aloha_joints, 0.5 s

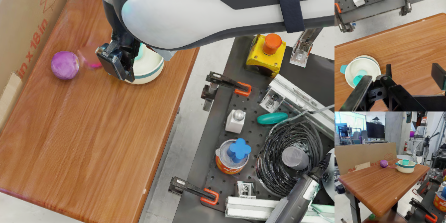R joints 1 -14 2 -131 7 114 12, 452 49 291, -6 11 -99, 21 97 9, 62. Camera 304 309 870, 13 -32 -94, -93 -37 0
[0.013, -0.249, 0.037, -2.288, 0.125, 1.982, 0.210, 0.70]

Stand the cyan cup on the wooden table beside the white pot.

[-0.056, -0.096, -0.004, -2.287, 0.064, 2.160, 0.304, 0.70]
